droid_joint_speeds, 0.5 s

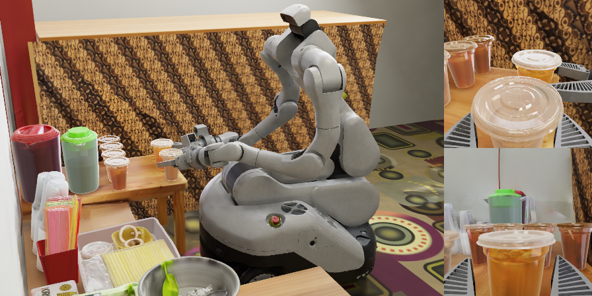R joints -83 -20 17 -73 37 42 45, 414 -391 141, 96 27 5, 27 -96 0, 102. L joints 56 3 35 -106 14 28 -37, 409 -262 138, 36 -86 -37, -92 -39 0, 103. Base. Camera 725 1669 908, -25 -91 -34, -96 27 0

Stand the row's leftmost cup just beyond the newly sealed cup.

[-0.20, 0.01, 0.08, -0.06, 0.14, 0.07, 0.15, 0.13, 0.16, 0.17, -0.13, -0.36, -0.03, 0.09, -0.12, 0.13, 0.000, 0.000, 0.000]
